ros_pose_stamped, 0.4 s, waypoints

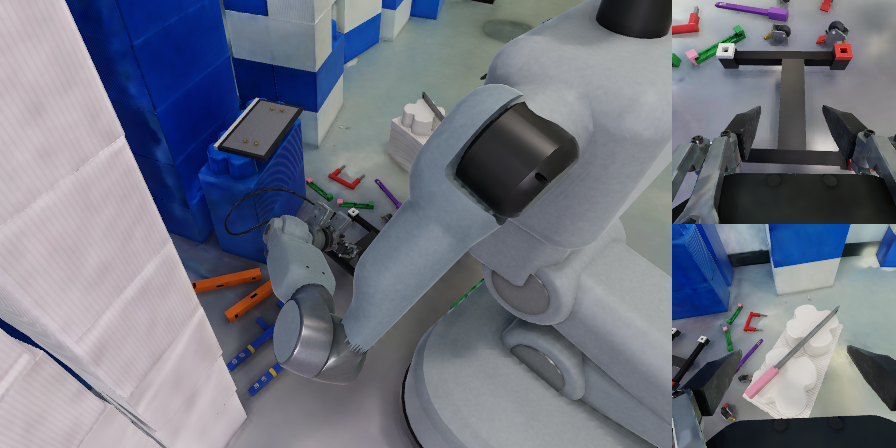R 410 -458 358, 74 29 -60, 36 -93 -1, 101. L 380 43 92, 6 -71 -70, -100 -7 -1, 62. Camera -143 566 1000, 50 -44 -75, -66 -75 0
right_pose: {position: {x: 0.4095, y: -0.4582, z: 0.3585}, orientation: {x: -0.881, y: -0.160, z: -0.436, w: 0.088}}
right_gripper: {position: 0.1014}
left_pose: {position: {x: 0.3800, y: 0.0428, z: 0.0923}, orientation: {x: 0.674, y: -0.628, z: 0.287, w: 0.261}}
left_gripper: {position: 0.0623}

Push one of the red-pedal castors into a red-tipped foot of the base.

left_pose: {position: {x: 0.3789, y: 0.0409, z: 0.0753}, orientation: {x: 0.667, y: -0.638, z: 0.277, w: 0.266}}
left_gripper: {position: 0.0617}
